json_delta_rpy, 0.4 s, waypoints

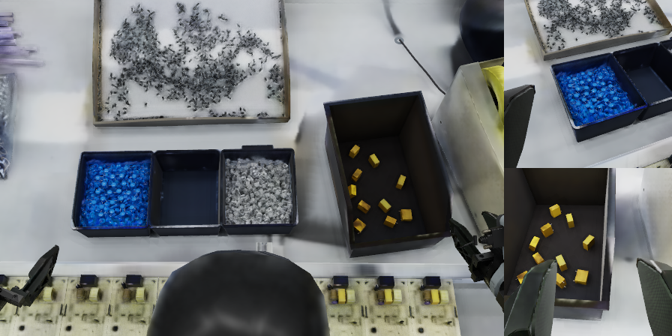R 291 -270 166, 87 28 -41, 27 -96 -9, 42. L 221 292 218, 91 -32 -28, -32 -95 4, 82. Camera 0 -2 882, 45 3 -89, 5 -100 -1

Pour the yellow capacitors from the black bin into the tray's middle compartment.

{"right": {"position": {"x": 25.7, "y": 2.4, "z": -28.3}, "rotation": {"roll": -1.9, "pitch": 3.5, "yaw": -3.0}, "grip": 0.50}}
